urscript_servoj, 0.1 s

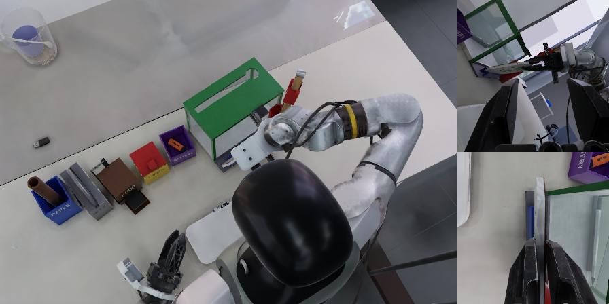R joints -69 -77 65 -45 30 50 37, 246 -95 105, 30 30 -90, 93 13 35, 6. L joints 36 57 -17 -18 -92 -3 -60, 148 124 121, 63 -74 23, -47 -13 87, 40. Camera -51 124 968, 34 -19 -92, -49 -87 0
servoj([-1.2041, -1.3369, 1.1299, -0.7878, 0.5162, 0.8751, 0.6413]) # right
rq_move(236) # right
servoj([0.6213, 0.9893, -0.3002, -0.3221, -1.6052, -0.0521, -1.0529]) # left
rq_move(131) # left

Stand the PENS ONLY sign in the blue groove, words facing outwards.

servoj([-1.2591, -1.2688, 1.1592, -0.6251, 0.5095, 0.8220, 0.7896]) # right
rq_move(255) # right
rq_move(130) # left
